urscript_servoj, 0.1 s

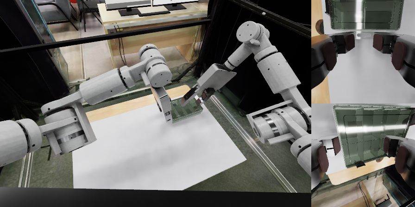R joints 162 -90 61 46 55 -102 9, 623 -205 61, -2 43 -90, -31 85 42, 101. L joints -140 -113 153 -66 -31 93 -4, 559 -55 38, 17 -17 -97, -92 -38 -9, 40. Torso joints 203. Base. Head 0 50. Camera 60 -1 737, 64 0 -77, 1 -100 1
servoj([2.8253, -1.5621, 1.0607, 0.8072, 0.9546, -1.7829, 0.1601]) # right
rq_move(0) # right
servoj([-2.4380, -1.9662, 2.6787, -1.1559, -0.5368, 1.6262, -0.0737]) # left
rq_move(156) # left
set_torso([0.203])
set_base([0.000, 0.000, 0.0000])
set_head([0.0000, 0.8723])

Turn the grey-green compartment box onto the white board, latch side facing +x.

servoj([2.8206, -1.5631, 1.0608, 0.8033, 0.9537, -1.7786, 0.1579]) # right
servoj([-2.4321, -1.9651, 2.6814, -1.1569, -0.5333, 1.6213, -0.0756]) # left
rq_move(157) # left
set_base([0.000, 0.000, -0.0006])
set_head([0.0000, 0.8696])
